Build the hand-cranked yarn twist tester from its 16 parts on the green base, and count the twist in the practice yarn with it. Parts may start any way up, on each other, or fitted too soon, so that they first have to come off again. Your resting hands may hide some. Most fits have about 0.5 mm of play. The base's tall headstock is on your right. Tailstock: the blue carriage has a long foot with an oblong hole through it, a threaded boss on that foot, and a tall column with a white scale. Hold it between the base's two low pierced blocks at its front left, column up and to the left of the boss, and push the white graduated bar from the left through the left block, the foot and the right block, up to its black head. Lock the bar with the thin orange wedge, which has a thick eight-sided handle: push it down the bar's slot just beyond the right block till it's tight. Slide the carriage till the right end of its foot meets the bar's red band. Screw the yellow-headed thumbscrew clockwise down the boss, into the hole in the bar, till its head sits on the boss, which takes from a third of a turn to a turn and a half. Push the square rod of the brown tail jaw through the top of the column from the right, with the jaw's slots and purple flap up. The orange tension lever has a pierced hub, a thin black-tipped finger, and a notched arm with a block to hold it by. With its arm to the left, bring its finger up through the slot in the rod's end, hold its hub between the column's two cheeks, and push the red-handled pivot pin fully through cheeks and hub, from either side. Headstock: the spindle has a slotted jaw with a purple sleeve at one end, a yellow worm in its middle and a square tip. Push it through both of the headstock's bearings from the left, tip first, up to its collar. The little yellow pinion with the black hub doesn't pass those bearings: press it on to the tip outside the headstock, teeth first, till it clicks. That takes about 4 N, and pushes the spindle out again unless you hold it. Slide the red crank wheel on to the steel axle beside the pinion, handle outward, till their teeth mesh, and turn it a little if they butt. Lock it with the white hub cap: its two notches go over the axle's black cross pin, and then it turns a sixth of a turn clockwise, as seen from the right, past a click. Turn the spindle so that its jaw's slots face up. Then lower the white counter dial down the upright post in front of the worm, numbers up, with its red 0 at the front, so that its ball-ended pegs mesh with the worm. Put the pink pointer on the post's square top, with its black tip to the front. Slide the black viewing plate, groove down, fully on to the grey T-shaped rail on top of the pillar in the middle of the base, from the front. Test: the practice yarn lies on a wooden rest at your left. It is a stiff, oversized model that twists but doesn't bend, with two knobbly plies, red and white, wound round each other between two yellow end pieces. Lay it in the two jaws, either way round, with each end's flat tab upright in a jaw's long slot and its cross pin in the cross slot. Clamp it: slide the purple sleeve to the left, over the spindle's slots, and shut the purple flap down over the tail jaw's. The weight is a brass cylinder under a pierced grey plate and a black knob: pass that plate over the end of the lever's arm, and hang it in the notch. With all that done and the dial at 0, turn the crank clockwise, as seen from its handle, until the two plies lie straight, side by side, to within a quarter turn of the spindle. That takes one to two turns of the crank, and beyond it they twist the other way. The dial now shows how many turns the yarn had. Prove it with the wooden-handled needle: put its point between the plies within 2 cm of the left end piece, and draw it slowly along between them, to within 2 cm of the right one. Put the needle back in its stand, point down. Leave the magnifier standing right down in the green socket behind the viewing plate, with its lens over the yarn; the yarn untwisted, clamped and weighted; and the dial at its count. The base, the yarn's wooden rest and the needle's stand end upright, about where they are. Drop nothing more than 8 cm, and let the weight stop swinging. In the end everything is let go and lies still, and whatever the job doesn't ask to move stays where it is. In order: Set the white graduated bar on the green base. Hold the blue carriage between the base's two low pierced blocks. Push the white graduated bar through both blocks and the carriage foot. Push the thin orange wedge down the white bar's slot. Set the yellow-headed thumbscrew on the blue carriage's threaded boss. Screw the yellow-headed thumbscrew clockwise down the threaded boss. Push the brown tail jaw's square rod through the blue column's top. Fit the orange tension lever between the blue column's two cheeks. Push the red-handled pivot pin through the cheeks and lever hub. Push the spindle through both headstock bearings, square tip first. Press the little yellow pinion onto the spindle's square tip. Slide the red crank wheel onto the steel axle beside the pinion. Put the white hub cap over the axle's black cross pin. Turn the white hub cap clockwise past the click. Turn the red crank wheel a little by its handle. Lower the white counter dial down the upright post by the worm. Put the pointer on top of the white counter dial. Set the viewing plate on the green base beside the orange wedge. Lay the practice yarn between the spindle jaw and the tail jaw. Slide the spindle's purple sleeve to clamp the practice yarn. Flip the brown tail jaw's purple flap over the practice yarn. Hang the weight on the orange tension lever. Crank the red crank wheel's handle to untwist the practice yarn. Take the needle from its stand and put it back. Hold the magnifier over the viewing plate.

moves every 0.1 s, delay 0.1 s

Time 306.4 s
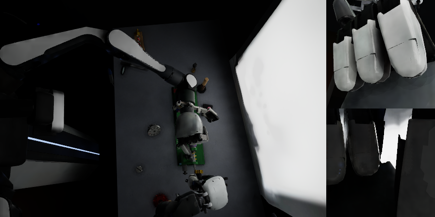C573 R532687244489575565401487499018 L527680270483583446485444418090

R493500524506496503490 L500500493
R492501523505496509490 L500500493
R491501523505495514490 L500500493
R494498524506495509490 L500500492
